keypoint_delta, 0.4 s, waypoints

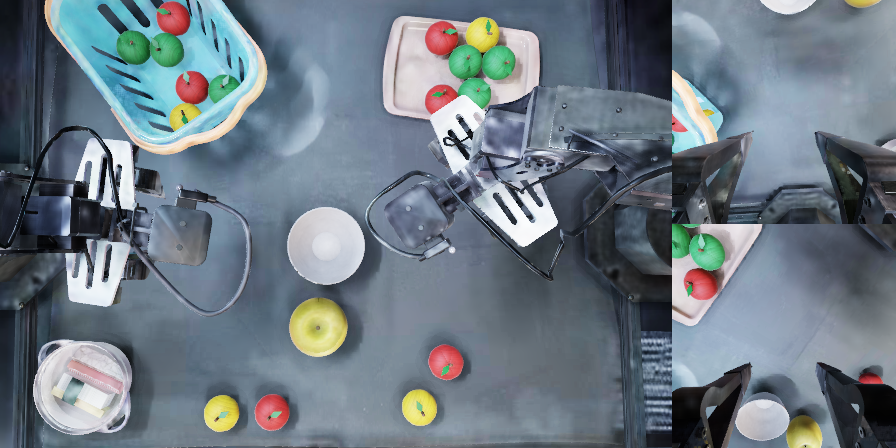R 153 559 78, 0 100 -6, 54 -5 -84, 61. L -201 553 37, 17 98 4, -12 6 -99, 56. Camera 719, 0 100 7, 100 0 0

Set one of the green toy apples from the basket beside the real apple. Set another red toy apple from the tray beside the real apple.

R501482627535498527459503492 L480489625531501539461496521
